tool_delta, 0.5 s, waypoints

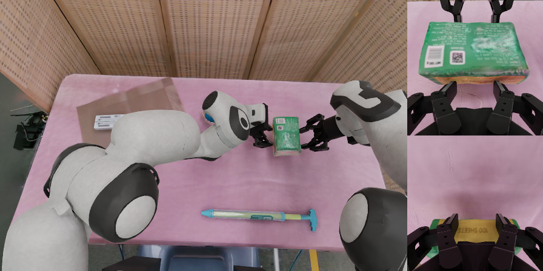R 389 778 317, -47 88 3, -9 -1 -100, 55. L 266 792 333, 74 67 -8, -10 -1 -100, 55. Camera 869, 1 92 39, 100 -1 0

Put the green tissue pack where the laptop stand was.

R412547544500495500500 L474550447501501500500
